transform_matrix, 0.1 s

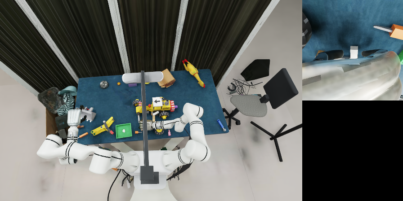R 314 27 21, 33 4 -94, -13 99 0, 37, tips -7 87 127, -20 120 149, -18 82 83, -33 77 73, -53 77 67. L 351 432 241, 58 -34 -74, 81 13 58, 42, tips -4 87 142, 13 125 161, 19 77 104, 39 77 99, 54 76 80. Camera -154 7 1356, 45 -3 -89, -6 -100 0
right matrix: -0.933 -0.130 0.334 0.314 -0.123 0.991 0.043 0.027 -0.337 -0.001 -0.941 0.021; gripper: 0.037; thumb: -0.007 0.087 0.127; index: -0.020 0.120 0.149; middle: -0.018 0.082 0.083; ring: -0.033 0.077 0.073; little: -0.053 0.077 0.067
left matrix: 0.103 0.806 0.584 0.351 0.933 0.125 -0.337 0.432 -0.344 0.579 -0.739 0.241; gripper: 0.042; thumb: -0.004 0.087 0.142; index: 0.013 0.125 0.161; middle: 0.019 0.077 0.104; ring: 0.039 0.077 0.099; little: 0.054 0.076 0.080

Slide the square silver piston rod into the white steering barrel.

right matrix: -0.933 -0.132 0.334 0.315 -0.123 0.991 0.046 0.028 -0.337 0.002 -0.942 0.015; gripper: 0.035
left matrix: 0.104 0.806 0.583 0.351 0.933 0.123 -0.337 0.432 -0.343 0.579 -0.740 0.241; gripper: 0.050; index: 0.013 0.124 0.161
